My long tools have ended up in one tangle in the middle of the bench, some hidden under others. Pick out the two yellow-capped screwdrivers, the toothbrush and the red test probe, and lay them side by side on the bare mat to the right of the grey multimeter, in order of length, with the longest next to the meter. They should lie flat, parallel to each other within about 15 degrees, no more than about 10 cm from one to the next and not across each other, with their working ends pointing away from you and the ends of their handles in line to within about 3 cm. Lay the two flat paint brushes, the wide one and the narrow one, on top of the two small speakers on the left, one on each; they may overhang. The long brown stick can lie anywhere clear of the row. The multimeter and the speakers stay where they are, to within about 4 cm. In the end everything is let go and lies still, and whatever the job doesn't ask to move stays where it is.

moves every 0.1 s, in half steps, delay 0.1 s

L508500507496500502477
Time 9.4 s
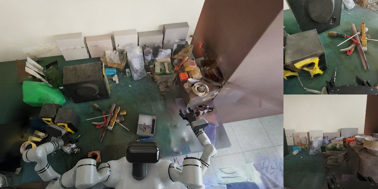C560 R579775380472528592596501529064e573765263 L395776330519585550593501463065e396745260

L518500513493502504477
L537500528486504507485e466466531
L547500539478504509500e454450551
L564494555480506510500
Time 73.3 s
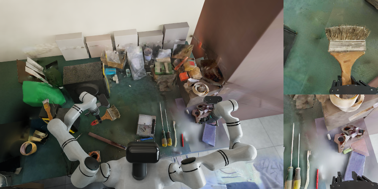C560 R606765351500599513600500500035e618705294 L429793366502600501551500414029e401709319

L492488497500496500490
L485478497500494500490
L467456492500488500490
L456440489500482500490
L439420487501476502490
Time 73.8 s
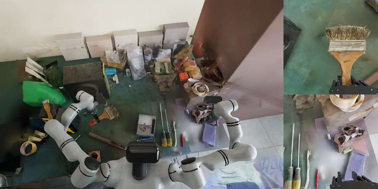C560 R606765351500599513600500500035e618705294 L425787364503600501556499417029e398705317

L430408482501474502490
L418400481501470502490
L415400479501470502490
L408410478500472500490
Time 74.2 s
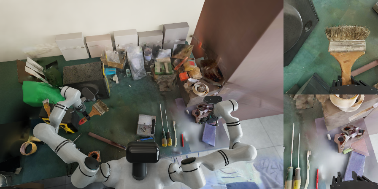C560 R606765351500599513600500500035e618705294 L411769361502600502570500429029e393695311

L402418476500472500490e487464471
L390440471501474502490
L384458468500478500490
L383484466498482501490
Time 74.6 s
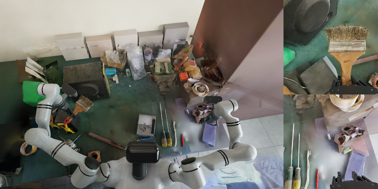C560 R606765351500599513600500500035e618705294 L391754356502600503581500442029e391688305

L392504470499486503490
L421530478498490501490
L444544484500492500490
L476548492
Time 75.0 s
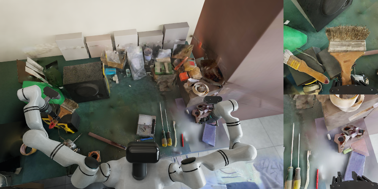C560 R606765351500599513600500500035e618705294 L372756351501600502586500449029e389688302

L491544496
L503534501
L502526499
L503514501
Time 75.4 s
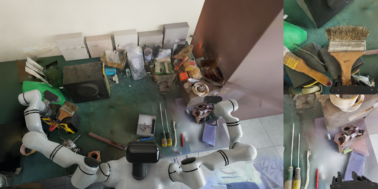C560 R606765351500599513600500500035e618705294 L369764350501600502587500450029e387691301

L503506501
hold
hold
L501502502500500500514
L500502500500500500514
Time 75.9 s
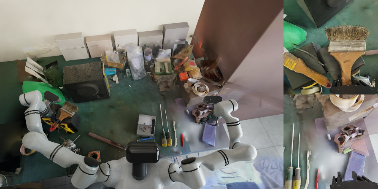C560 R606765351500599513600500500035e618705294 L370765350501600502587500450029e387692300

L500500500500500500512
hold
hold
hold
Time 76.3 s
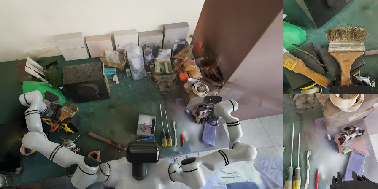C560 R606765351500599513600500500035e618705294 L370765350501600502587500450041e387692300

hold
L500490500
L500480500
L497462499
L496448497
L503432494
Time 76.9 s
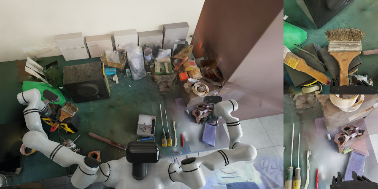C560 R606765351500599513600500500035e618705294 L370760350502600502587500450041e388690301

L509422491
L516432483
L520446478
L518464479
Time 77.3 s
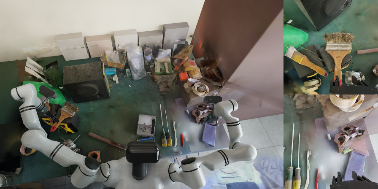C560 R606765351500599513600500500035e618705294 L373746348501600502587500450041e390683301

L510476484
L504490491
L500498496
hold
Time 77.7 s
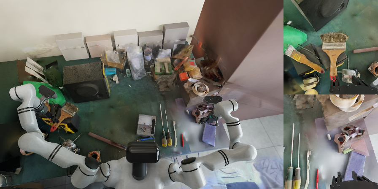C560 R606765351500599513600500500035e618705294 L375742345501600502587500450041e390681298

hold
hold
hold
hold
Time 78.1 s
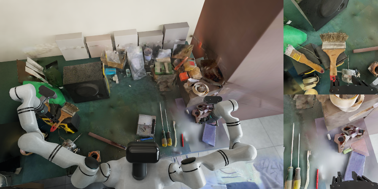C560 R606765351500599513600500500035e618705294 L375742345501600502587500450041e389681298

hold
hold
hold
hold
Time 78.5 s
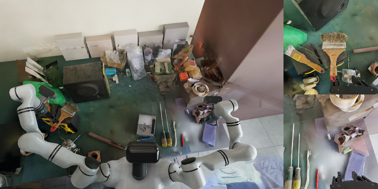C560 R606765351500599513600500500035e618705294 L375742345501600502587500450041e389681298

hold
hold
hold
hold
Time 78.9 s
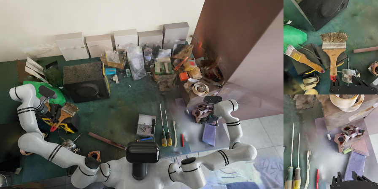C560 R606765351500599513600500500035e618705294 L375742345501600502587500450041e389681298

done
